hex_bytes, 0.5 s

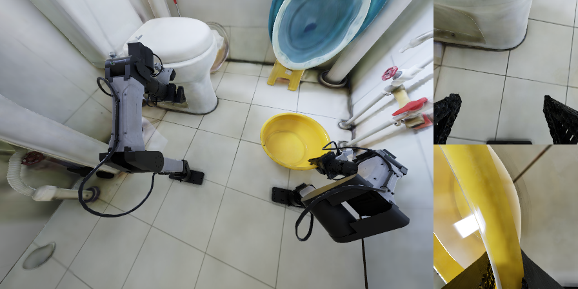R 382 624 185, -27 84 47, 40 54 -74, 17. L -240 399 435, 11 87 47, 98 -2 -20, 94. Camera 709, -11 89 43, 99 12 0

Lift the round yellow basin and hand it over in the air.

7235C26B67FB7BF799FFF800800800800800800000
